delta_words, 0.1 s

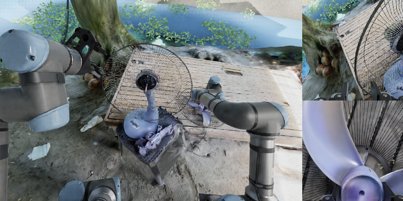R 458 1009 764, 0 100 0, 21 0 -98, 64. L -214 356 461, 6 68 73, 78 43 -46, 39. Camera 1068, 1 77 63, 100 -1 0

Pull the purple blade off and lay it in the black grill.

R right 1 down 3 near 1 tipaway 0 close 12 L open 1
